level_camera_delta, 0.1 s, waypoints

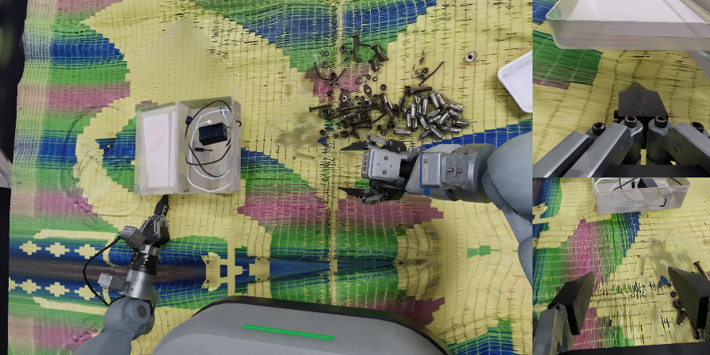R -108 696 30, -82 57 6, 8 0 100, 65. L -561 834 -23, 11 34 93, 96 -29 -1, 0. Camera 850, -34 94 2, 94 34 0

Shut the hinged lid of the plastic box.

R500500500501500500501 L499496535499501499500
